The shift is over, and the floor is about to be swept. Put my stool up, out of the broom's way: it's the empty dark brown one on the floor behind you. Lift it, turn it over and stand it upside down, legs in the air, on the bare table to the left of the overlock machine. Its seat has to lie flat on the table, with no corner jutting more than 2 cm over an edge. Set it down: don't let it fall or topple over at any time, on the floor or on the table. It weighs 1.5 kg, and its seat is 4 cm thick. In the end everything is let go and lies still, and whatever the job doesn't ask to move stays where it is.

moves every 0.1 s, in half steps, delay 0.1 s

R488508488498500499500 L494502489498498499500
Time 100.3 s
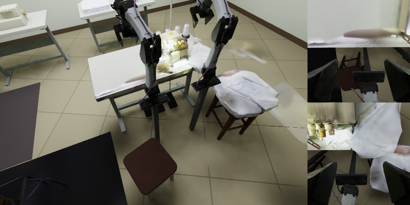C552 R571634519483587546593498537087 L451634472479588543592503538087

R476516476496498500500 L489506475496496498500
R460528456492498499500 L482510457495492498500
R454526445494502499500 L476512441493490497500
R455522439496504498500 L480508432493492497500
R459522438499506497500 L488504427495494496500
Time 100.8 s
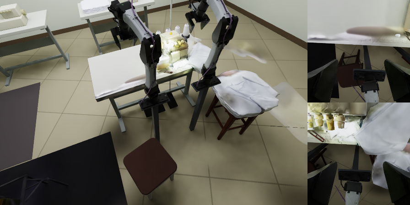C552 R563640512481591537590501543087 L446636467477590538590504544087

R461530439499508497500 L496506424493494495500
R462534442499510497500 L499508423492496494500
R476522461501512498500 L506506441493500495500
R477522464503512499500 L505506443494500493500
R475526458502512501500 L507508440494498493500
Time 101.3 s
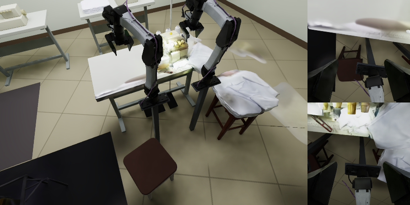C552 R554648499483594531589501546087 L441638456475591533585505552087

R466536443500508500500 L503510429494494493500
R476524459502510501500 L510506443494498493500
R476524461504510502500 L511506446496500494500
R472528459504512502500 L512508444494498493500
R467538446502508501500 L507512433494496493500
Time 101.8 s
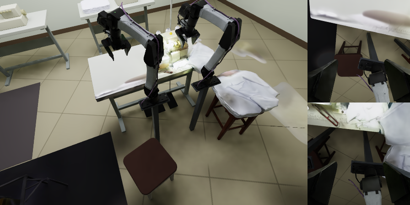C552 R547655489484595527588501548087 L437640446475593527581505558087

R476526461504510502500 L512506448496498494500
R478526462504512502500 L514506449496498494500
R475526458505510504500 L514508447496498494500
R470536445503508503500 L513512436494496493500
R478526460505510504500 L516508448496498494500
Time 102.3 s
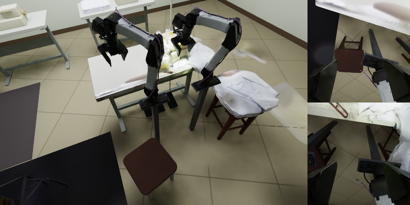C552 R540663477485596523586501551087 L434643435474594522577506564087

R478524460505512504500 L517506451496500494500
R476524455506510507500 L518508449496500494500
R471532441504508506500 L518510440494496493500
R479522458504510506500 L520508454497498492500
R479520458506512507500 L520506454497498492500
